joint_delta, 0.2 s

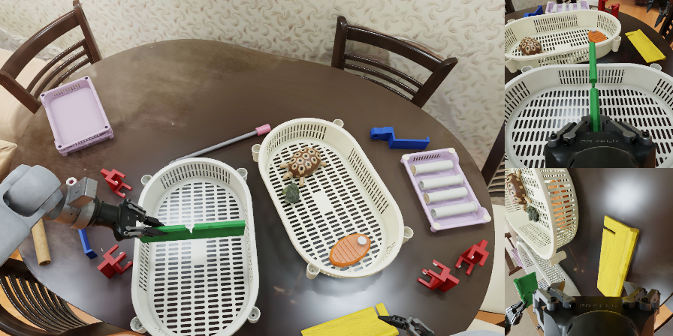R joints -80 -10 -58 110 150 -4 -58, 120 -343 93, 63 53 -57, -66 -3 -75, 93. L joints -5 -44 62 -77 -39 4 64, 476 61 165, -16 -69 -71, -97 22 0, 15. Camera 66 -25 1026, 50 -16 -85, -30 -95 0

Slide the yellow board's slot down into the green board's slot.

R481507479497523497518501 L500499499502499501500485
